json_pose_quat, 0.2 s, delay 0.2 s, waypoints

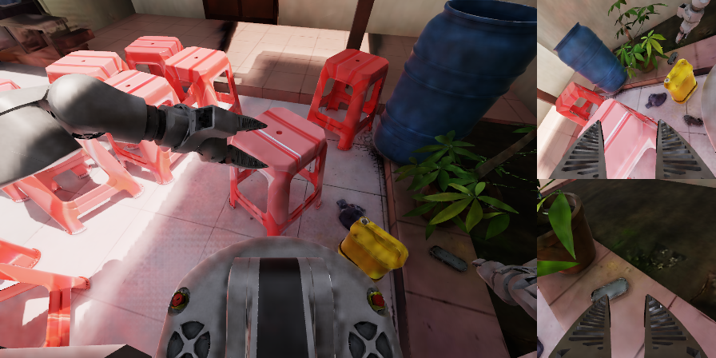R 249 -664 163, 37 -48 -80, -88 -45 -14, 58. L 442 42 522, 43 -69 -58, -82 -3 -57, 90. Base. Head 0 50. Camera 40 26 881, 64 0 -77, 0 -100 0
{"right": {"position": [0.249, -0.664, 0.163], "rotation": [0.106, 0.797, -0.514, 0.300], "gripper": 0.058}, "left": {"position": [0.442, 0.042, 0.522], "rotation": [0.054, 0.555, -0.693, 0.456], "gripper": 0.090}, "base": [0.000, 0.000, 0.000], "head": [0.000, 0.879]}

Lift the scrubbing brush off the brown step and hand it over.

{"right": {"rotation": [0.103, 0.801, -0.508, 0.299], "gripper": 0.060}, "left": {"position": [0.441, 0.041, 0.522], "rotation": [0.056, 0.556, -0.694, 0.454], "gripper": 0.089}, "base": [-0.007, -0.018, 0.035]}
